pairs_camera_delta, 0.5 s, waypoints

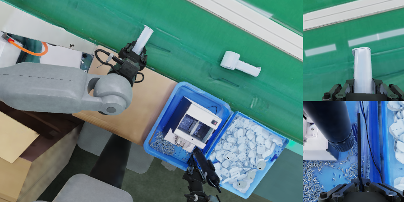R 173 244 794, 7 -51 85, 90 41 17, 5. L -42 -203 666, 19 -68 71, 83 50 26, 33. Camera 760, 1 17 -98

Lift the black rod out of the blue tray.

R: position x=+1 y=+10 z=-33 rotation rx=-0.2 ry=+0.1 rz=-1.7 grip=-5 | L: position x=-47 y=+65 z=+10 rotation rx=-0.4 ry=-2.2 rz=+11.7 grip=-33
